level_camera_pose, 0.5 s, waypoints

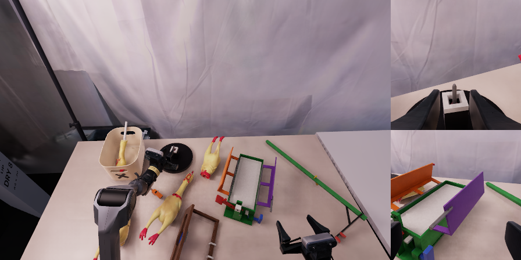R 313 696 252, -15 21 97, 99 -3 16, 100. L -144 773 614, 38 15 91, 92 2 -39, 31. Camera 894, -1 71 70, 100 2 0
R578674313485521597599497516100 L464693404538515591592502461031

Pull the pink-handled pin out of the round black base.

L463697403536513592593500464030
